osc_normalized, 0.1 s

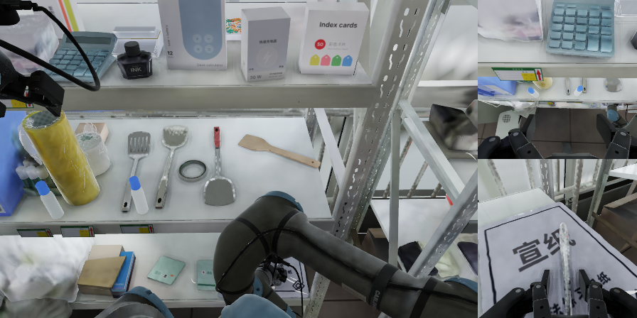R 583 -157 28, 66 -39 -64, -51 -86 -1, 45. L 370 343 903, 49 3 -87, 3 -100 -2, 87. Camera -112 1 1228, 74 -2 -67, -2 -100 0

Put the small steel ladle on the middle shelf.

[0.000, 0.001, -0.006, 0.000, 0.000, 0.000, -0.02, 0.000, 0.000, 0.000, 0.000, 0.000, 0.000, -1.00]
